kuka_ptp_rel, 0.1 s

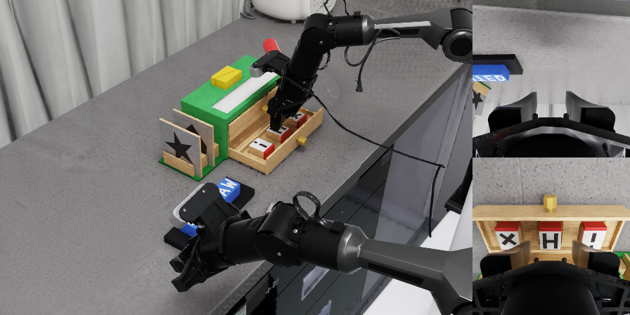R joints 29 108 -92 -5 65 26, 388 -118 73, 26 1 -97, -5 100 0, 57. L joints 9 49 -31 -6 29 8, 256 325 117, 74 6 -67, -8 100 0, 39. Camera -188 752 806, 49 -60 -63, -78 -63 0

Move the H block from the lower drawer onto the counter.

R: PTP_REL {A1 -0.04, A2 0.32, A3 0.67, A4 -0.03, A5 -0.99, A6 0.04}
R: GRIP(56.7)
L: GRIP(40.5)
